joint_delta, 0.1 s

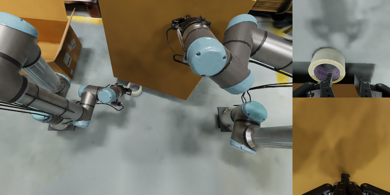R joints 158 -100 96 -115 -147 56, 260 -133 650, 88 -6 -48, 6 100 -1, 0. L joints -10 -79 149 -166 -59 -79, 209 157 113, 50 -18 -85, 33 94 0, 46. Camera -196 19 1079, 33 -1 -94, 1 -100 1

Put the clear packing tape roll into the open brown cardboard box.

R483498494481504477499 L500500500500500500499
